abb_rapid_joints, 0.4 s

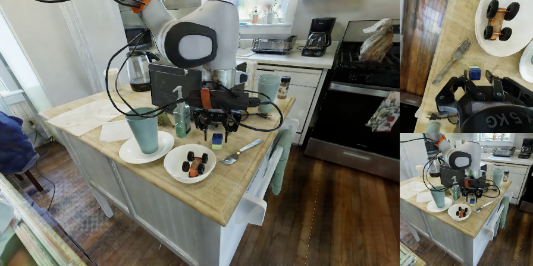R joints -13 30 -17 -118 13 144 -59, 505 -295 34, -4 1 -100, -36 93 2, 60. Camera 98 -504 350, 70 46 -54, 53 -85 -4
MoveAbsJ [-12.9,29.7,-17.3,-117.6,12.9,144.1,-58.9], vmax, fine, tool0;
g_MoveTo 59.9;

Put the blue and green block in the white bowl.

MoveAbsJ [-14.0,30.2,-16.2,-118.3,13.9,146.8,-61.3], vmax, fine, tool0;
g_MoveTo 59.6;
